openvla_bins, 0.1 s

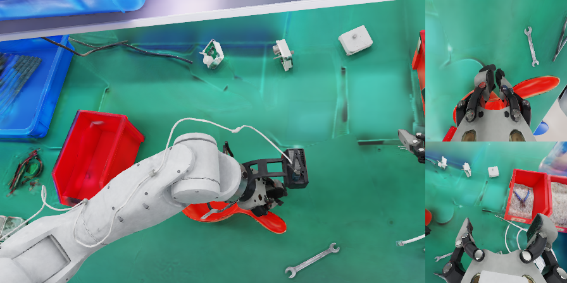R 373 -32 624, 8 -52 85, 94 -24 -24, 120. L 131 120 786, 65 31 69, 5 90 -44, 0. Camera 857, -30 -41 -86

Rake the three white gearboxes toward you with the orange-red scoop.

125 132 130 126 124 133 168 127 123 124 128 129 122 0
